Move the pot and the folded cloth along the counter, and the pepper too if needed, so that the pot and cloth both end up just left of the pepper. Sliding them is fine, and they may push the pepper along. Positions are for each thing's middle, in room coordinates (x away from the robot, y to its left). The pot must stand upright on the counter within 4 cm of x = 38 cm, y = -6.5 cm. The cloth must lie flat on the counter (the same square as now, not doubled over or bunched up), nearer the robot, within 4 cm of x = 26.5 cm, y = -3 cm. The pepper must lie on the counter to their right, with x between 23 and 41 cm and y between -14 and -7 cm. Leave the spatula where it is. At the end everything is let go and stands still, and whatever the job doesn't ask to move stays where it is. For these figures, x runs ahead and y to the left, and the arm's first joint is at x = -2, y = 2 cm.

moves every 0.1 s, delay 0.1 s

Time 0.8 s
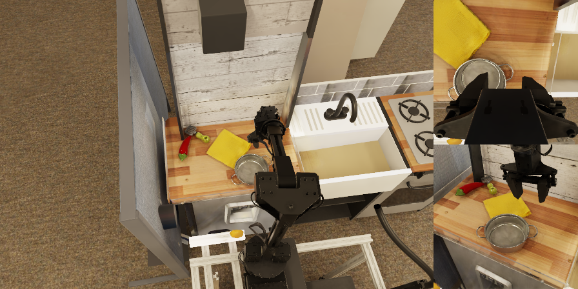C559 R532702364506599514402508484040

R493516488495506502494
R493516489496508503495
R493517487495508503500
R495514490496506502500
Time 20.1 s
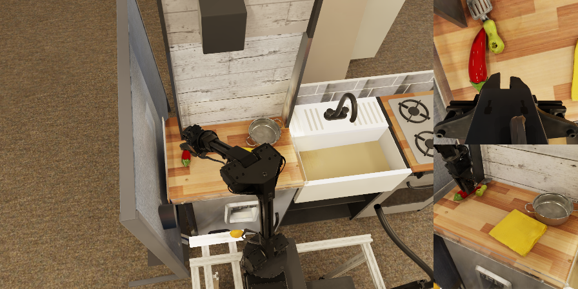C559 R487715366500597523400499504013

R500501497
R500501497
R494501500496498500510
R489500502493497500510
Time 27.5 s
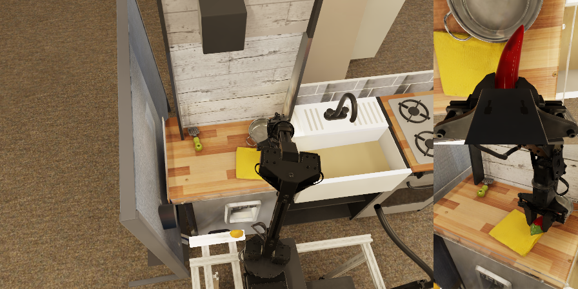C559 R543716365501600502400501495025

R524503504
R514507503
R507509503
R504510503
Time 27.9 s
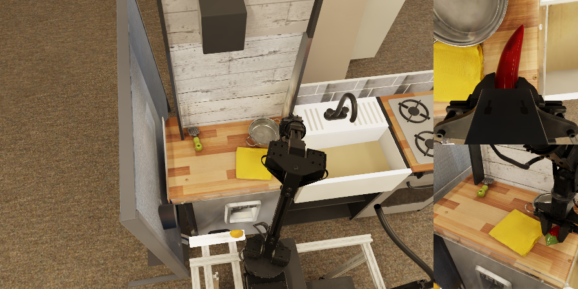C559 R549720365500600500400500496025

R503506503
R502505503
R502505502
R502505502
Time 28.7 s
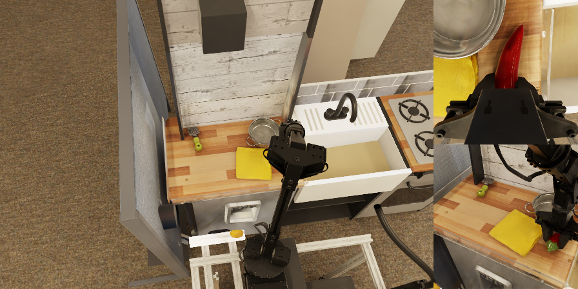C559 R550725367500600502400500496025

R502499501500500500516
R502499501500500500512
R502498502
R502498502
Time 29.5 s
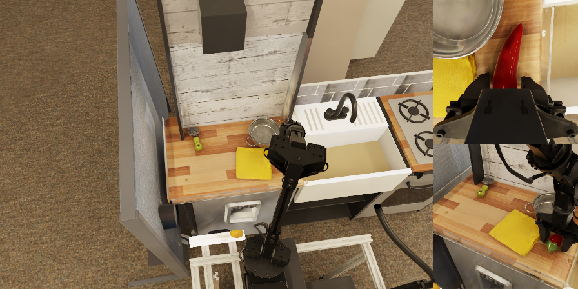C559 R550725366500600501400500496039

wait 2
R500485501
R500472501
R486470500500496500500
R473472503502491500500
R463484502501488500500
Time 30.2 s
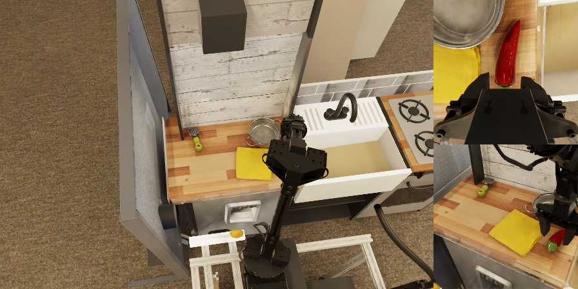C559 R547716366500600501400500493039

R457494501500487500500
R457500498499486501500
R472501497499491500500
R473501498499492500500
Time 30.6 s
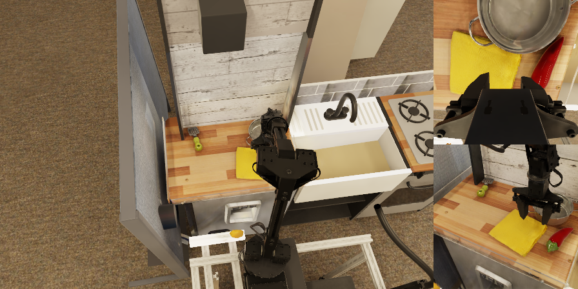C559 R534715367500600501403500476039

R466501498499490500500
R458501498499487500500
R457501498499486500500
R458500498500487500500
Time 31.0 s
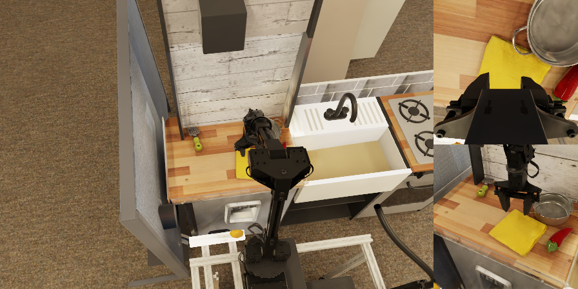C559 R521715367499600501407499463039

R458501498499487500500
R473500499499491500500
R473501498499492499500
R467500499500490499500
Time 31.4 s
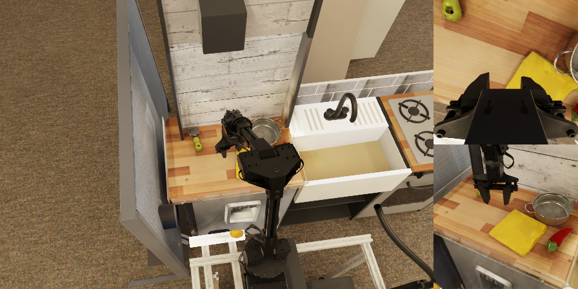C559 R510715367498600501412499453039

R458501499500487500500
R473501498499491500500
R474501497499491499500
R468500498499489499500
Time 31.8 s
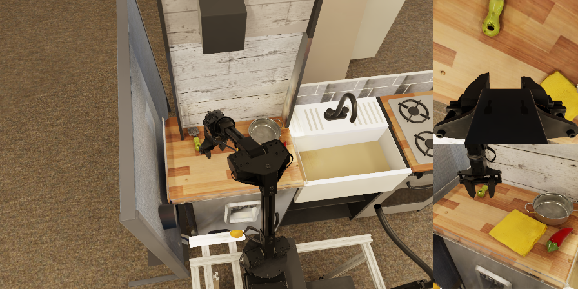C559 R499715368497600501419499442039

R459501498499487499500
R459504497499486499500
R460506497500485499500
R471505497500489499500
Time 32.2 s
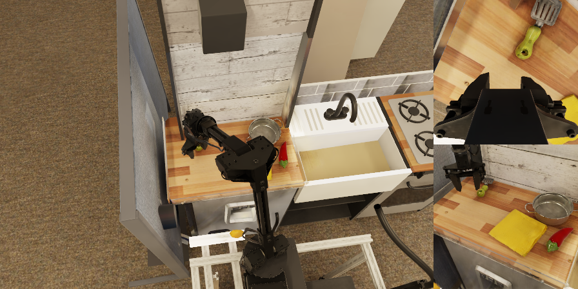C559 R484716368497600501429498430039

R484514497500494499500
R491523498500497499500
R495526498
R497523498
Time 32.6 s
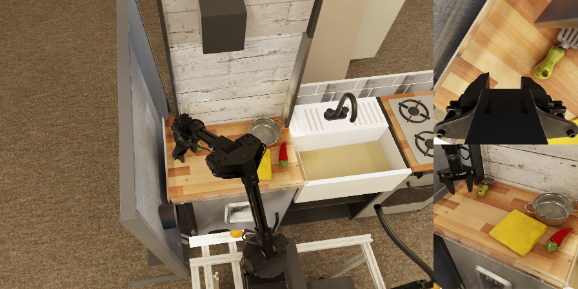C559 R479723368497600499432498426039

R501513501
R504505504
R506501507
R507500509
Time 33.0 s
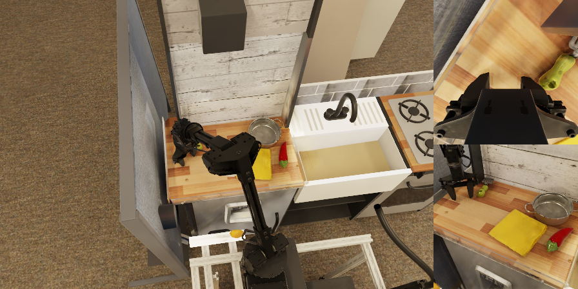C559 R479726368497600499434498425039

R508500510
R507500509
R507501507
R507501506
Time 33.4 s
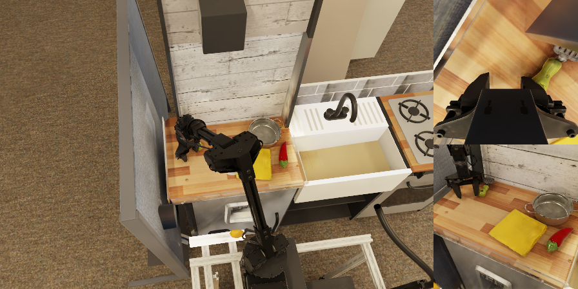C559 R481726372497600501434498425039

R507500506
R507500506
R505500504
R503501501
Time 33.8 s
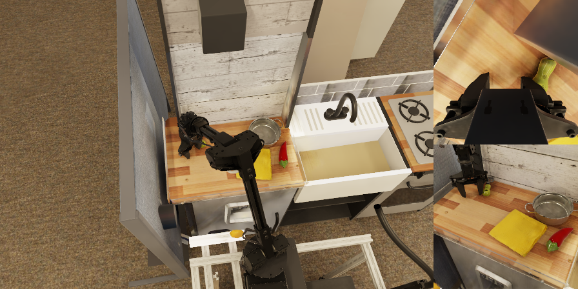C559 R483726374497600501433499425039

R502500500
hold
hold
hold
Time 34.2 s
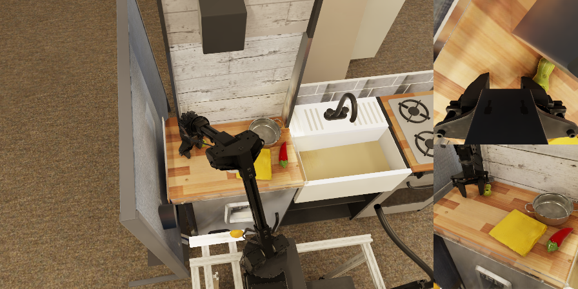C559 R483726374497600500434498425039

hold
hold
hold
R496493494
R492487488
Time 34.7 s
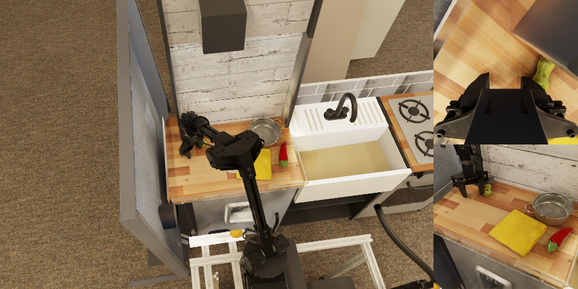C559 R484726374498600500434499425039

R494479478
R497472469
R499469462500501500500
R501469458500503500500
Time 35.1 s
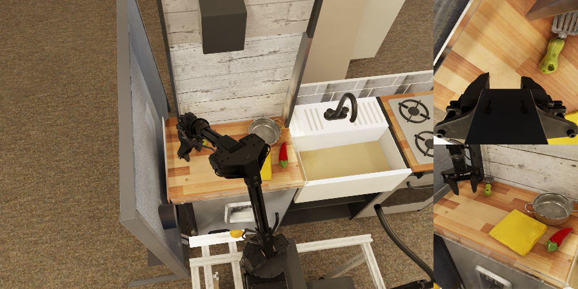C559 R484716365498600500432499426039

R502475459500505500511
R502481464500506501511
R502487470500505501507
R501491476500504500500
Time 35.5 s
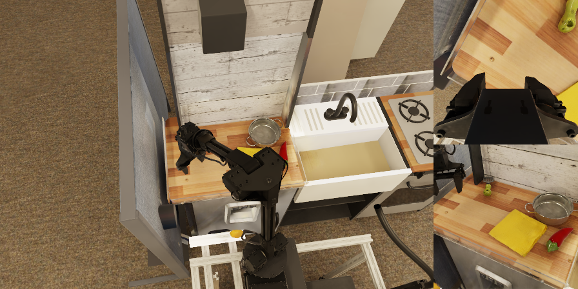C559 R485708352498600500427499432050

R500492480500503500506
R500494482499502500506
R501495484
R500496487500501500500
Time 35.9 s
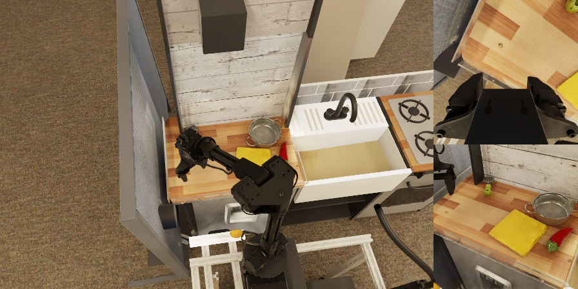C559 R486706346498600500424499435055

R500497488500502500500
R500498488
R501497488499501500500
R500497489
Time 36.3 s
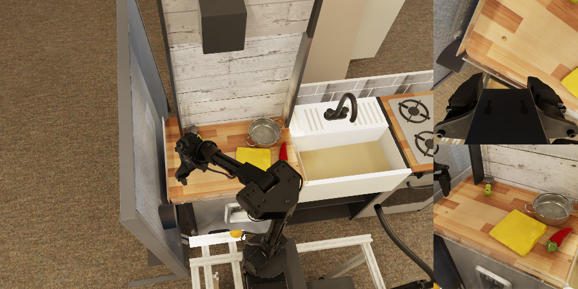C559 R486704343498600500423499437055

R500498491
R500500493
R499500495
R499501495
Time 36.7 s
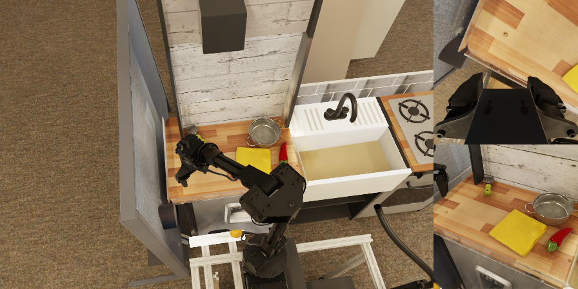C559 R486704342498600500423499437055

R499501495
R499501495
R499500497
hold
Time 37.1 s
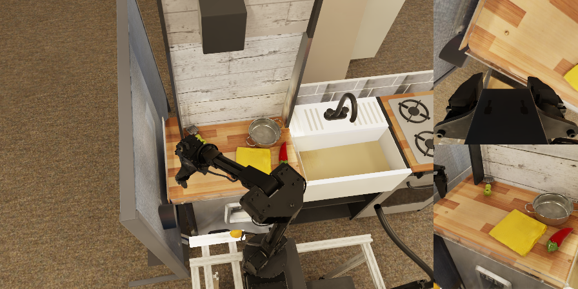C559 R486704341498600500423499437055

hold
hold
hold
hold
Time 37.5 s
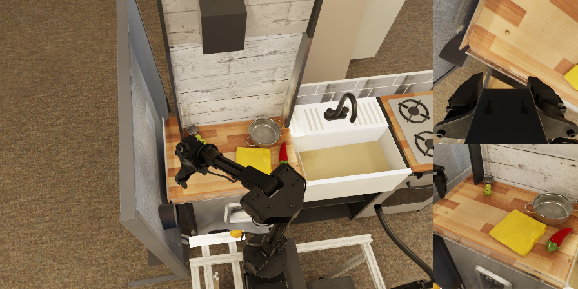C559 R486704341498600500423499437055

hold
hold
hold
hold
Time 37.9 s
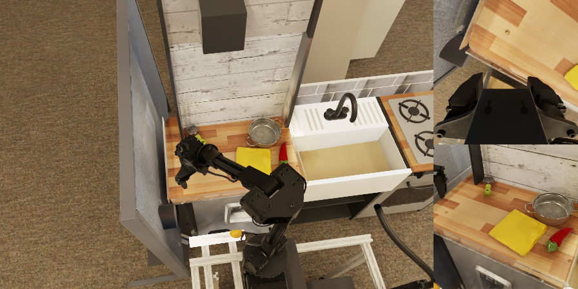C559 R486704341498600500423499437055

hold
hold
hold
hold
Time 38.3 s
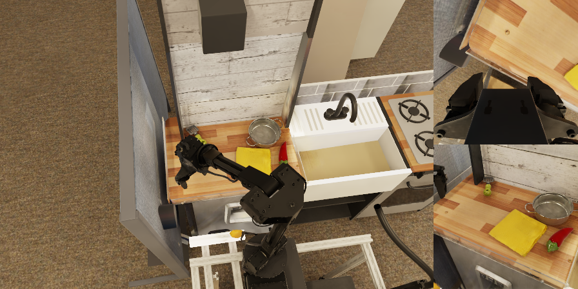C559 R486704341498600500423499437055

done
